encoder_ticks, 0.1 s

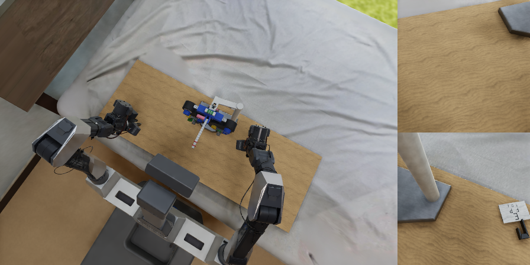R joints 21 111 -81 20 -5 -7, 431 -182 195, 36 15 -92, 42 -91 2, 37. L joints -4 78 -25 -5 -4 9, 261 301 200, 42 -12 -90, -24 -97 2, 21. Camera 148 -81 1229, 20 11 -97, 49 -87 0
2284,3316,1122,2280,1994,1966,37,2001,2936,1762,1986,2003,2145,21

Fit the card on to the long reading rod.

2169,3375,1146,2195,2088,1861,37,2020,2935,1770,1988,2003,2166,20
